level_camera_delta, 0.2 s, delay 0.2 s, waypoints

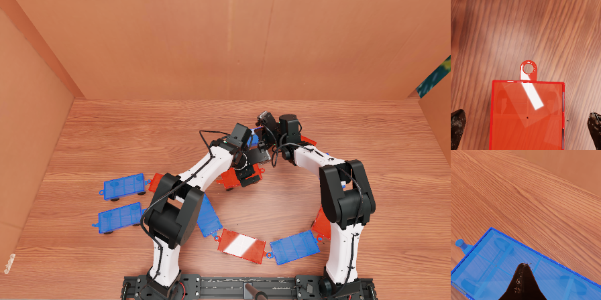R 110 811 527, -57 53 62, 74 0 68, 0. L 81 815 366, 47 88 13, 27 0 -96, 97. Camera 890, -2 88 48, 100 2 0

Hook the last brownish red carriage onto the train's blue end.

R500500500500500500500 L497521499499500501501
